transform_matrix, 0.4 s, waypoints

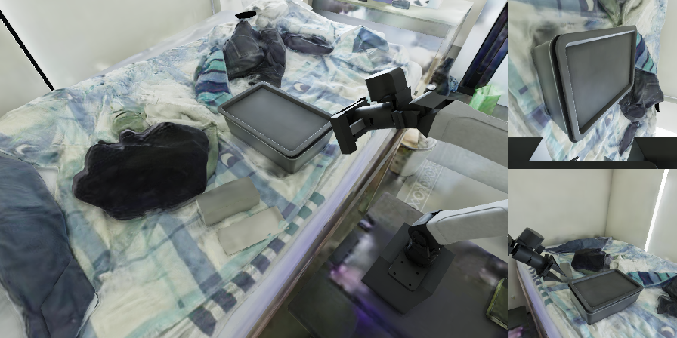R 339 -96 222, 77 -9 -63, 62 -8 78, 27. Camera 70 500 722, 48 -43 -76, -70 -71 -4
matrix: 0.121 0.622 0.773 0.339 0.993 -0.077 -0.094 -0.096 0.001 0.779 -0.627 0.222; gripper: 0.027

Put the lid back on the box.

done
